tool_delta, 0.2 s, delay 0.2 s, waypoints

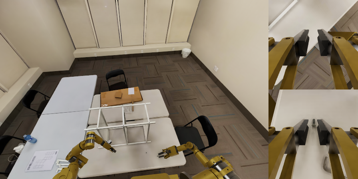R 264 1454 369, -69 72 -5, -9 -1 100, 19. L -225 1180 347, 32 95 -1, 76 -26 -59, 17. Camera 1480, -2 71 71, 100 2 0

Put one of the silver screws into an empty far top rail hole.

R502501503499499499501 L500498499500500500499
